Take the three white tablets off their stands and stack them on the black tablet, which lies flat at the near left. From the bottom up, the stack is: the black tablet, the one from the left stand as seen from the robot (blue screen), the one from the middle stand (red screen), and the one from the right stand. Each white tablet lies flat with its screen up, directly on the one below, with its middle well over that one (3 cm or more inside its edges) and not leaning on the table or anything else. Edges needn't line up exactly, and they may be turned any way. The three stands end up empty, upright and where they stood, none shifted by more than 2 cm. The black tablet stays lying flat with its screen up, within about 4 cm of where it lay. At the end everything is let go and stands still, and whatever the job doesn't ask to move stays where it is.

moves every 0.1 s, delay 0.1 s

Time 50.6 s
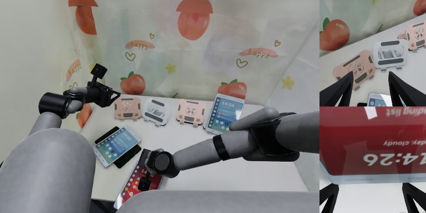C544 R497668329513593533408499539084e562568299 L453606378552549570580500440046e429591256

R499501497 B486505500
R499501497 B490504500
R499502496 B495502500
R499501498
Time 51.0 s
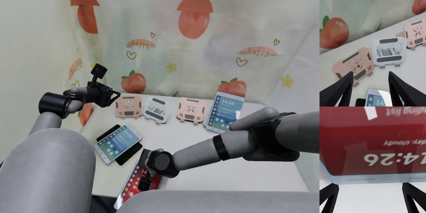C544 R497668329513593533408499539084e562568300 L453606378552549570580500440046e430591257

R499501497
R499501497
R500490500500500501496
R501479503
R501458509501500500481
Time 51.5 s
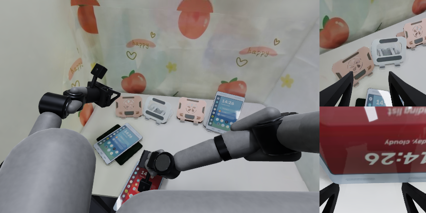C544 R498665324513595528408501538075e564564301 L453606378552549570580500440046e430591257

R500442517504500500483
R497436520505501501476
R499438517504501501484
R501460516504501500493
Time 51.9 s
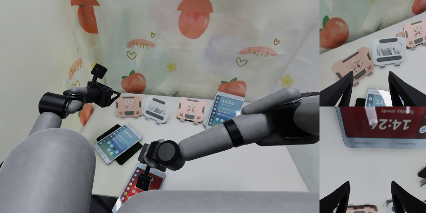C544 R498646325513595528407501537045e568556303 L453606378552549570580500440046e430591257

R500481515505501500500
R499493511503502501500
R498493510503501501500
R498493510503501501500
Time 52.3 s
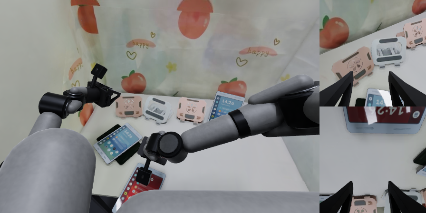C544 R498643327513595530407501537046e570551304 L453606378552549570580500440046e430591257

R497493510503501501500
R497494508503501501500
R498496505
R499497504
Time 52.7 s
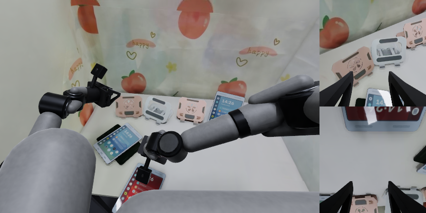C544 R498642328513594531408500539046e570551304 L453606378552549570580500440046e430591257

R499498503
R499499502
hold
hold
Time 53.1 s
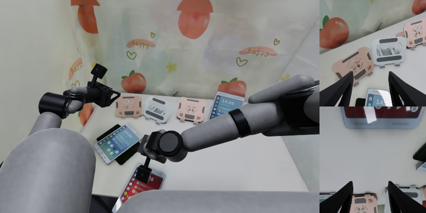C544 R498642328513594531408500539046e570551304 L453606378552549570580500440046e429591256

hold
B494501501
B489502501
B485502500
B482502500
B481502500
B481502500
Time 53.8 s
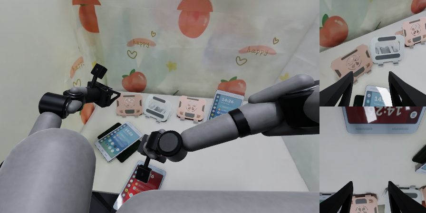C544 R498641328513594532408500539046e570551304 L453606378552549570580500440046e430591257

B481502500
B481502500
B481502500
B481502500
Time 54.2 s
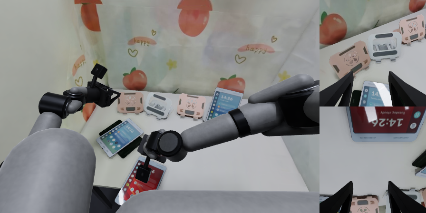C544 R498641328513594532408500539046e570551304 L453606378552549570580500440046e430591257

B481502500
B481502500
B482502500
B482502500
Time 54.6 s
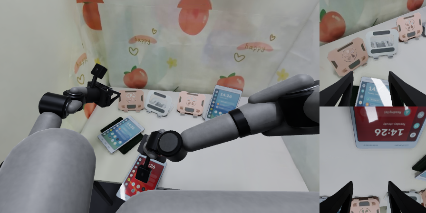C544 R498641328513594532408500539046e570551304 L453606378552549570580500440046e430591257

B482502500
B481502500
B481502500
B481502500
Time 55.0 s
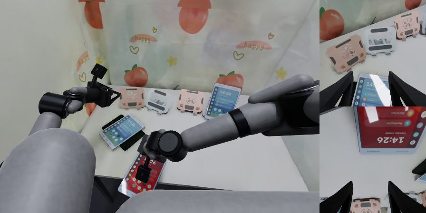C544 R498641328513594532408500539046e570551304 L453606378552549570580500440046e430591257

B481502500
B481502500
B481502500
B481502500
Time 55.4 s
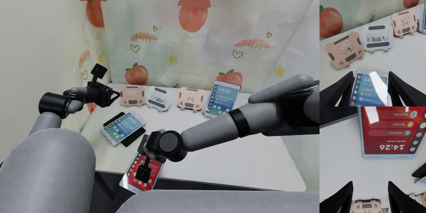C544 R498641328513594532408500539046e570551304 L453606378552549570580500440046e430591257

B481502500
B482502500
B482502500
B482502500
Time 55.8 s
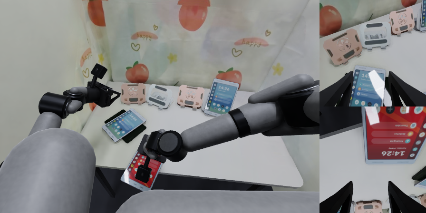C544 R498641328513594532408500539046e570551304 L453606378552549570580500440046e430591257

B481502500
B481502500
B481502500
B481502500
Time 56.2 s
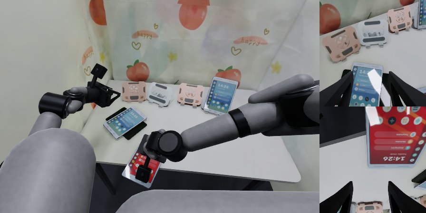C544 R498641328513594532408500539046e570551304 L453606378552549570580500440046e430591257

B481502500
B481502500
B481502500
B481502500
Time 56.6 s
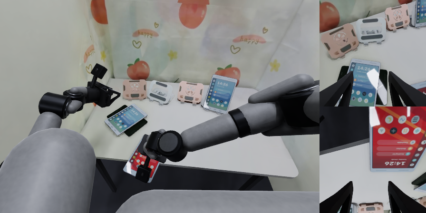C544 R498641328513594532408500539046e570551304 L453606378552549570580500440046e430591257

B482502500
B482502500
B482502500
B481502500
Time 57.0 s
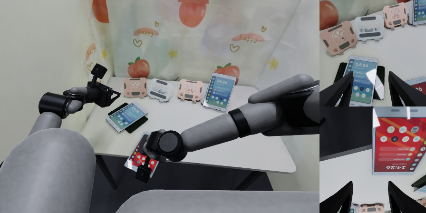C544 R498641328513594532408500539046e570551304 L453606378552549570580500440046e430591257

B481502500
B481502500
B481502500
B481502500
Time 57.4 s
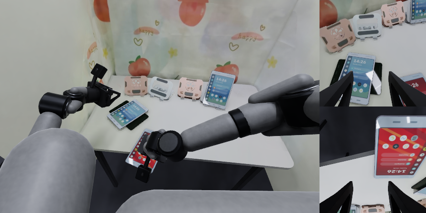C544 R498641328513594532408500539046e570551304 L453606378552549570580500440046e430591257

B481502500
B481502500
B481502500
B482502500
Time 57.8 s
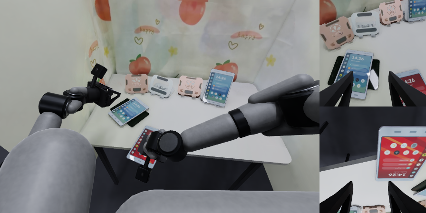C544 R498641328513594532408500539046e570551304 L453606378552549570580500440046e430591257

B482502500
B482502500
B486501500
B491501500
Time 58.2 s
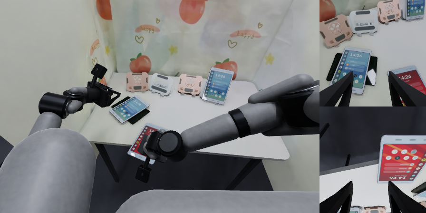C544 R498641328513594532408500539046e570551305 L453606378552549570580500440046e430591257

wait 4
R500501499e501500500
R499503495497500501500e501502499
R497506490494501502500e502504499
R496510482490501503500e503507498
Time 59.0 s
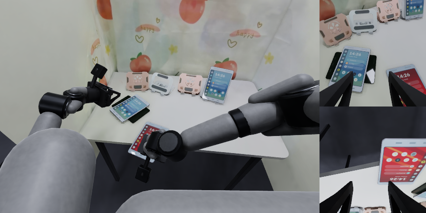C544 R497642328512595529408500539046e570552304 L453606378552549570580500440046e430591257

R495515474487502505500e504510497
R494516469485503506500e506511496
R491515464482503507500e506513496
R487514459480503509500e507515495
